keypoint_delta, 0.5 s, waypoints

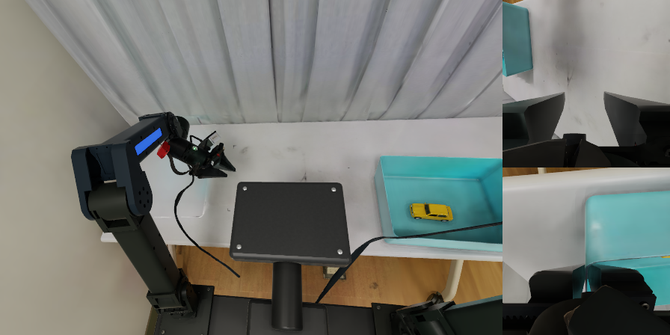R 615 697 192, -1 79 61, -99 -10 11, 2. L -149 612 359, 69 72 -11, -72 70 3, 41. Camera 778, -11 85 52, 99 13 0

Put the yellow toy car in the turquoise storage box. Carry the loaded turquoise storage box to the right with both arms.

R498502501492496503501497501 L496488501508495511500499509
